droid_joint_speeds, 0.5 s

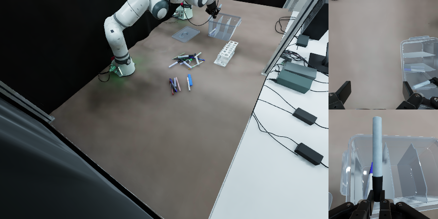R joints 52 57 20 -58 -23 143 -17, 404 286 188, 21 47 -86, 98 -9 19, 14. L joints 5 -1 -9 -90 4 88 1, 550 524 478, -1 7 -100, -7 -99 -7, 88. Camera 854 -1146 862, -34 44 -83, 83 55 -6

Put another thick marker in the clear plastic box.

[0.00, 0.00, 0.00, 0.00, 0.00, 0.00, 0.00, 1.00, 0.00, 0.00, 0.00, 0.00, 0.00, 0.00, 0.00, 0.00]
